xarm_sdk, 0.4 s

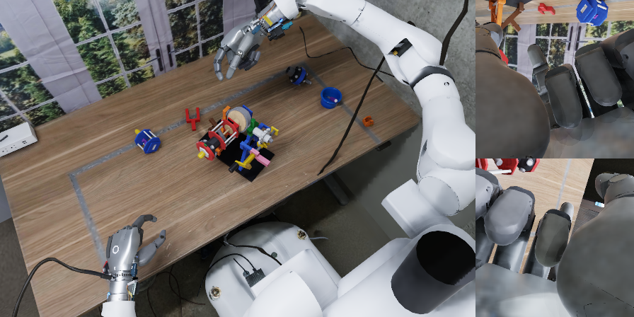R 537 -30 412, -61 65 -45, -68 -13 72, 31, tips -59 -134 236, -57 -173 236, -24 -130 145, -1 -129 144, 15 -131 138. L 371 306 154, 27 -69 -67, 96 12 27, 31, tips -56 148 222, -56 188 221, -26 152 124, -7 162 127, 13 158 114. Camera -15 290 1093, 42 -27 -87, -54 -84 0
right.set_servo_cartesian([536.6, -29.5, 412.0, 122.2, 31.4, -118.6])
right.set_gripper_position(277)
right.move_thumb(-58.8, -133.6, 235.8)
right.move_index(-56.9, -173.4, 236.4)
right.move_middle(-24.3, -130.2, 144.8)
right.move_ring(-1.3, -129.1, 144.3)
right.move_little(15.1, -131.5, 138.4)
left.set_servo_cartesian([370.5, 305.8, 153.8, 158.3, 44.0, 81.6])
left.set_gripper_position(277)
left.move_thumb(-56.1, 148.4, 221.6)
left.move_index(-56.1, 187.8, 221.2)
left.move_middle(-25.7, 152.1, 124.4)
left.move_ring(-7.4, 162.0, 127.1)
left.move_little(13.5, 157.7, 113.7)

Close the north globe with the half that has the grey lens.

right.set_servo_cartesian([536.9, -29.8, 412.2, 122.2, 31.4, -118.6])
right.set_gripper_position(296)
right.move_thumb(-58.7, -133.7, 235.8)
right.move_index(-56.8, -173.1, 236.3)
right.move_ring(-1.3, -129.1, 144.4)
left.set_servo_cartesian([345.6, 356.9, 136.4, 160.6, 32.9, 83.7])
left.set_gripper_position(336)
left.move_thumb(-56.6, 147.3, 221.8)
left.move_index(-57.0, 190.1, 221.6)
